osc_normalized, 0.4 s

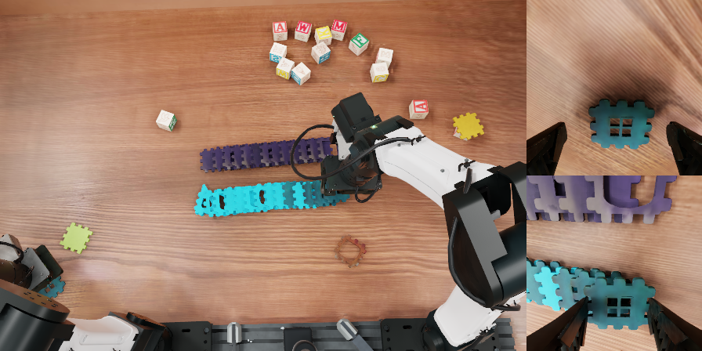R 287 -94 29, -1 22 -98, 6 -97 -22, 52. L 110 484 23, 1 3 -100, 65 -76 -2, 79. Camera 34 33 887, 31 2 -95, -2 -100 -3

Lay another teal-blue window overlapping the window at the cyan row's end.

[0.002, -0.001, -0.001, 0.000, 0.000, 0.000, 0.00, 0.001, 0.003, -0.001, 0.006, 0.005, -0.003, -0.67]
